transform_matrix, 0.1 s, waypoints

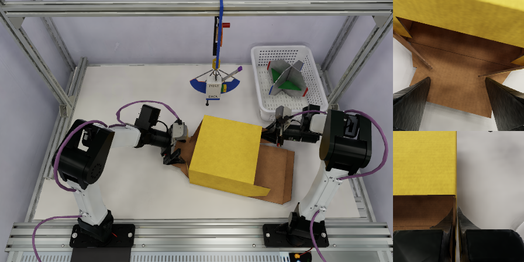R 348 -222 70, 24 96 -17, 97 -24 -2, 2. L 298 55 38, 1 -86 -51, -100 -2 2, 83. Camera -167 1 954, 51 1 -86, 0 -100 -1
right matrix: 0.058 0.970 0.237 0.348 0.163 -0.243 0.956 -0.222 0.985 -0.017 -0.172 0.070; gripper: 0.002
left matrix: 0.026 -1.000 0.007 0.298 -0.511 -0.020 -0.859 0.055 0.859 0.019 -0.511 0.038; gripper: 0.083

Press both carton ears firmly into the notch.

right matrix: 0.064 0.970 0.233 0.348 0.183 -0.241 0.953 -0.221 0.981 -0.019 -0.193 0.065; gripper: 0.000
left matrix: 0.013 -1.000 0.008 0.300 -0.514 -0.014 -0.857 0.053 0.857 0.007 -0.515 0.040; gripper: 0.084
